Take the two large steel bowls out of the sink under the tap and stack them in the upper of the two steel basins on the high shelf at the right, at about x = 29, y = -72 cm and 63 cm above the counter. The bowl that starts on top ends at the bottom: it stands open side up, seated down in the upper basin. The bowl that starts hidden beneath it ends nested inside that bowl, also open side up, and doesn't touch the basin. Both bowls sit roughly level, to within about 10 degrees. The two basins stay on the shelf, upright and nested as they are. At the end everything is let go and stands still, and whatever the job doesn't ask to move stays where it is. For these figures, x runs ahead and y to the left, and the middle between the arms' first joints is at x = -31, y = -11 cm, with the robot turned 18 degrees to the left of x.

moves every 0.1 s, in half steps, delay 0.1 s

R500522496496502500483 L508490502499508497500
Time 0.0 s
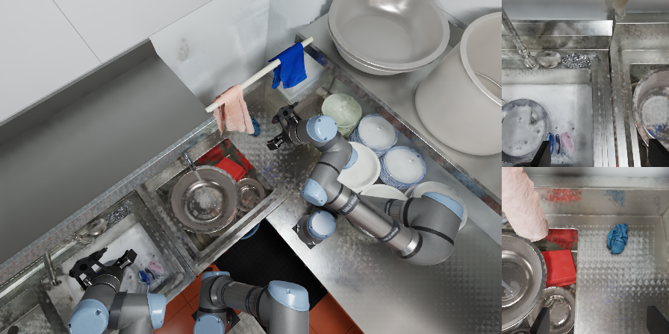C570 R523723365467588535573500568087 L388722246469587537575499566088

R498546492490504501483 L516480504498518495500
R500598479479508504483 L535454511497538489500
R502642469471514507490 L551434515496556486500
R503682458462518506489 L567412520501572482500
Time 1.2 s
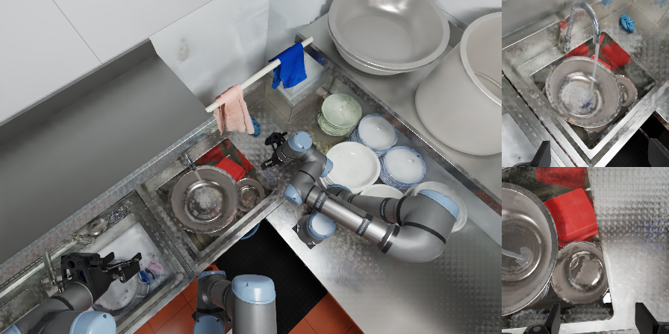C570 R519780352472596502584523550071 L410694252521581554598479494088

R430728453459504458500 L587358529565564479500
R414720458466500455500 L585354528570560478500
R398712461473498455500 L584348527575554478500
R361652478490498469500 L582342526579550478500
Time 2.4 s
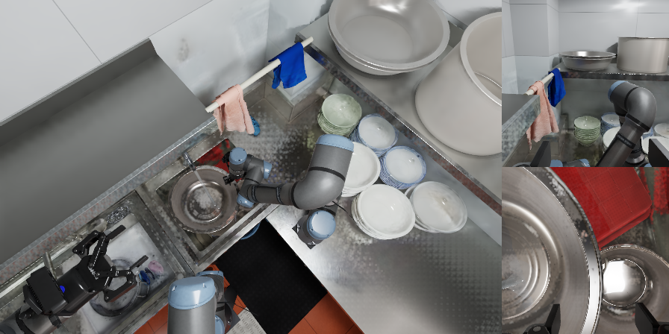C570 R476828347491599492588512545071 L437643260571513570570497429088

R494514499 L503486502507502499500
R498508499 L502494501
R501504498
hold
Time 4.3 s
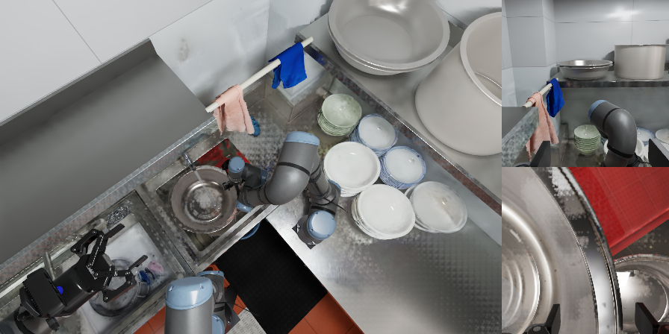C570 R474851345491599492588512545071 L438641260572510569569500428088

R497524498
R498514499
R498506499
hold
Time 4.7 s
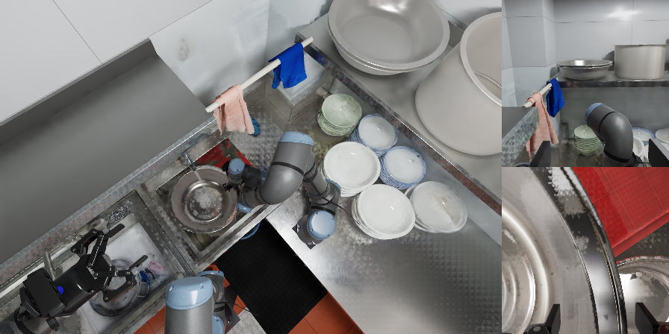C570 R474854345491599492588511545071 L438641260572510569569500428088

hold
hold
R498500499500502500460
R497500501500502500460
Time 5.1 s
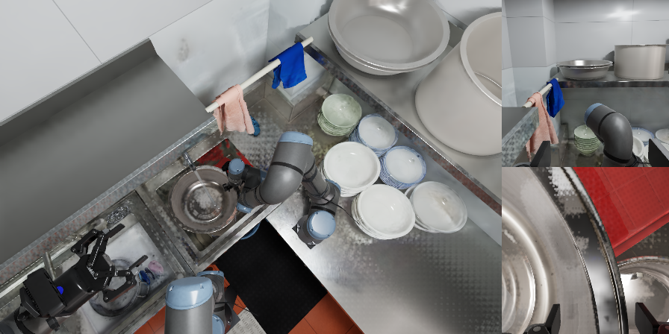C570 R474855345491599492588512545071 L438641260572510569569500428088

R497500501500500500460
hold
R500500500500500500460
R502500501500500500460
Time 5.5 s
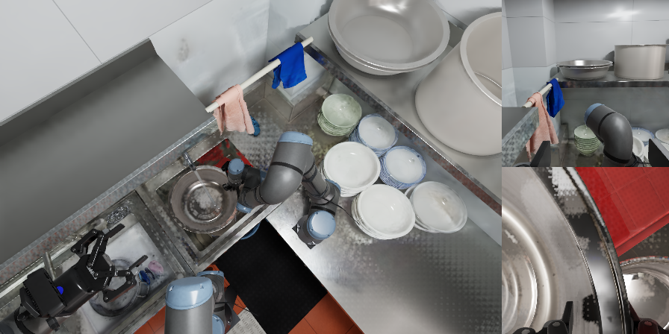C570 R473854345491599492588512545045 L438641260572510569569500428088

R504502500500500500460
R504502500500500500460
R504502500500500500460
R504502500
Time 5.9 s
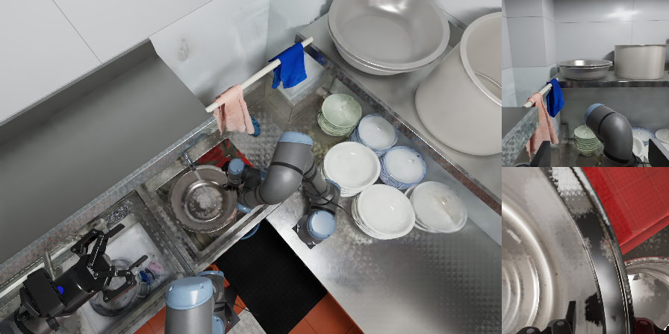C570 R473854345490599492588512545043 L438641260572510569569500428088

R504502500
R504502500
R506502501
R506502501
R506502501
R504496500
R503490499
R506472501502500497490
R508456502504500493490
R511436504504500493490
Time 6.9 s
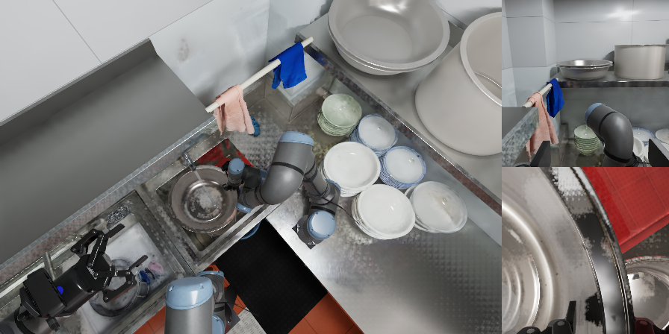C570 R473853345491599492588512545042 L438641260572510569569500428088

R514422503506500494490
R513416501502500501490
R511416497499500506461
R509424492491502520463
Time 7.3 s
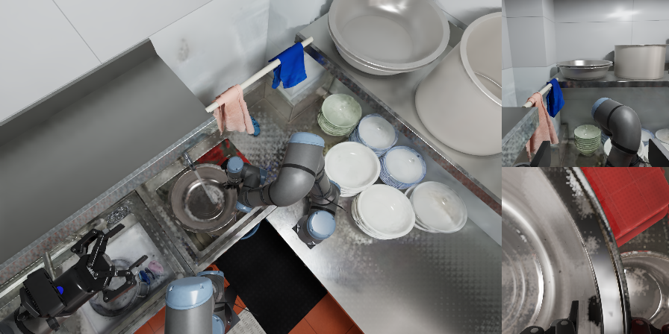C570 R474845345493600494589509545037 L438641260572510569569500428088

R507432488486502533465
R506442485480502544467
R502448485476502551470
R500454484476500555473
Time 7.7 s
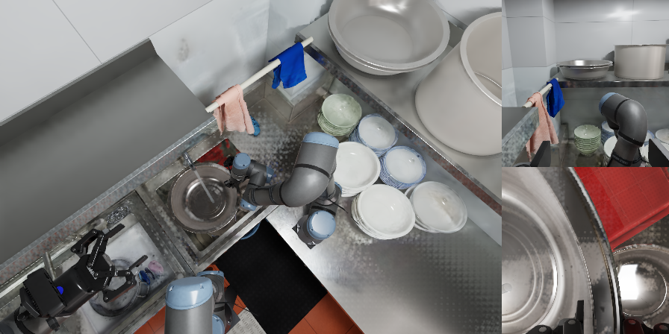C570 R475837344481598489587522544026 L438641260572510569569500428088

R497458485475500557476
R498460487477500553478
R500462488478500547479
R500464491483500539480
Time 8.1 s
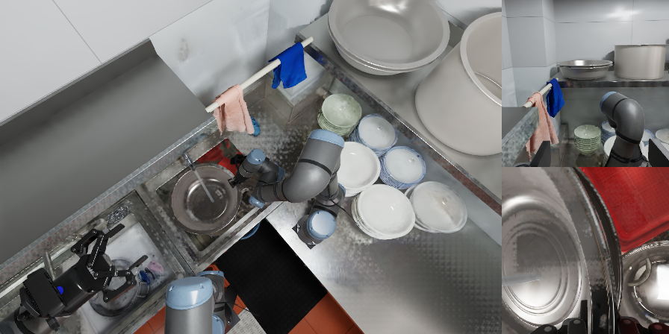C570 R474832342460589479580545540021 L438641260572510569569500428088

R499466493485500531490
R500476496490500522490
R500484496495500513490
R501492498496500507490
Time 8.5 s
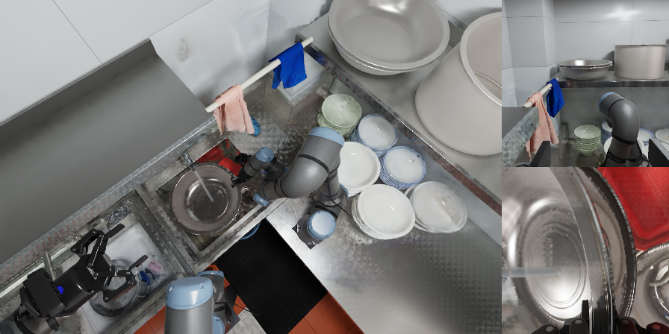C570 R474828341448581473573558537019 L438641260572510569569500428088

R501496498
hold
hold
hold
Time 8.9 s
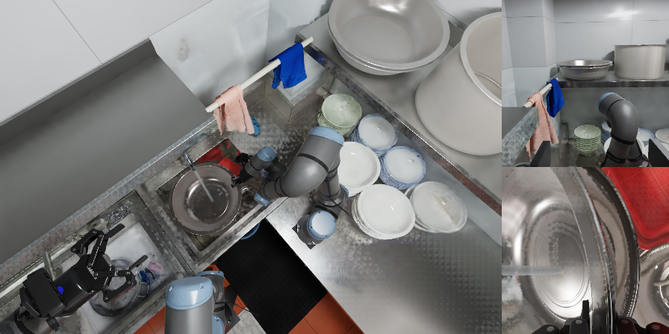C570 R474827341447580472571560536018 L438641260572510569569500428088

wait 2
R504486498
R506470494
R511438488
R516408484499498502490
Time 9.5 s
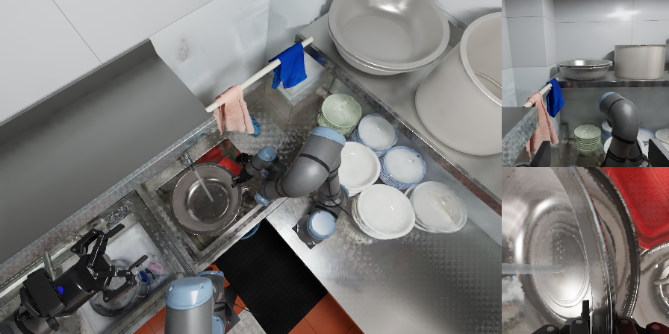C570 R475826340446580472571560536018 L438641260572510569569500428088

R529372473495498502490
R541344464492496502490
R563328450487492499490
R579318441483490497490
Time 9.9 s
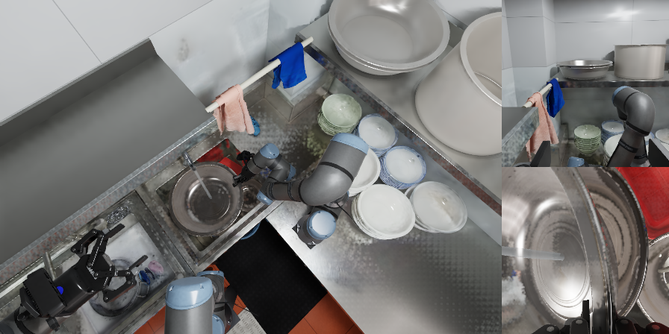C570 R478813338447579470571561535018 L438641260572510569569500428088

R597326426480486495490
R607332416478482494490
R616338409478480494490
R620340407480478495490
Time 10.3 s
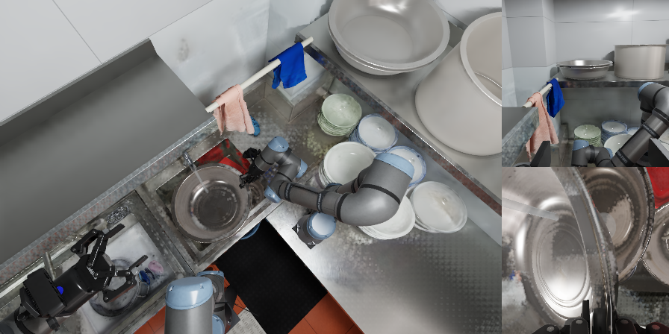C570 R489792330450578461570562534018 L438641260572510569569500428088

R613334415484478500490
R607324421491478504490
R596312432499482511490
R585300443504484514490
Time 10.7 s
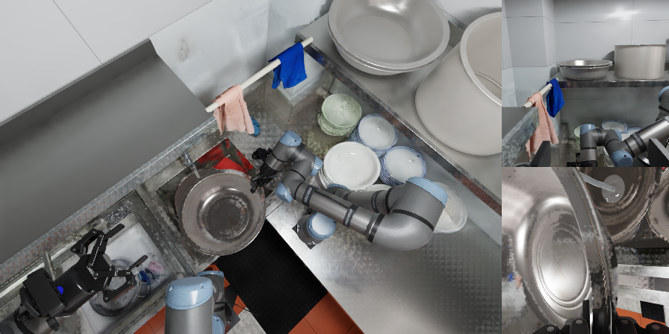C570 R502773319455575451568564536018 L438641260572510569569500428088

R579292453511490518490
R574284459513492521490
R573278465514498520490
R572274467514502520490
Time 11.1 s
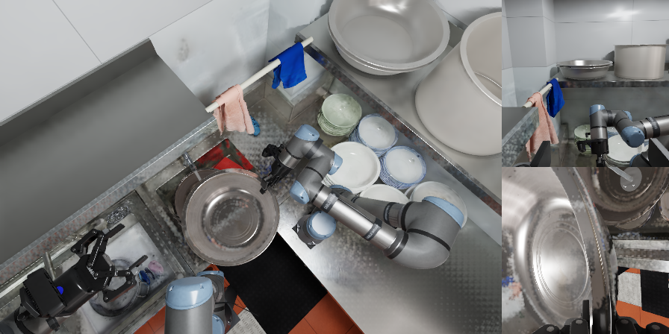C570 R512748314453573451562567541018 L438641260572510569569500428088

R571272471512508519490
R570270473511514518490
R568268477507520516490
R566268480506524513490
